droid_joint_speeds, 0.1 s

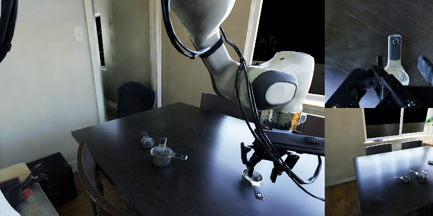R joints -35 44 1 -94 0 137 -58, 562 -383 85, -1 1 -100, -40 92 2, 56. Camera 62 -415 433, 73 61 -32, 64 -76 1

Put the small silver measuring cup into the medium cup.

[0.01, 0.24, -0.01, 0.08, -0.01, 0.17, -0.02, 0.36]
